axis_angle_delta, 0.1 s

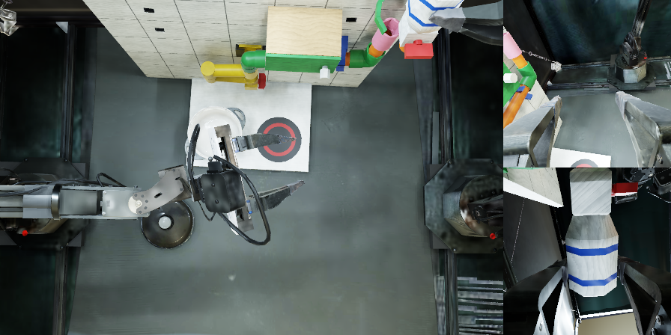R 213 -184 546, -3 96 -28, -99 1 15, 46. L 62 -52 344, 25 -95 -19, -96 -22 -18, 58. Camera -2 0 949, 9 1 -100, 1 -100 -1

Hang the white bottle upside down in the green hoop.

right position: 2.0 -0.5 0.9; rotation: 0.27 -0.95 -0.18 5.7; gripper: 0.0
left position: 0.6 -0.9 1.6; rotation: -0.15 -0.77 0.62 6.9; gripper: 5.8
